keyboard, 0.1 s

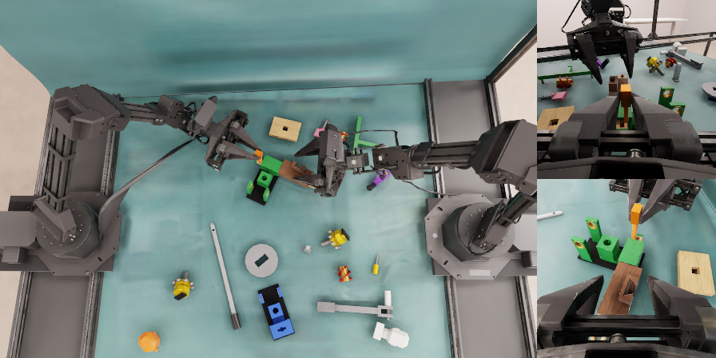R 58 971 317, -85 52 8, 11 2 99, 54. L -43 956 345, 89 -1 -46, -46 -1 -89, 11. Camera 1039, -1 96 28, 100 1 0

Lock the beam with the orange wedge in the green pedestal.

L> w1 x11
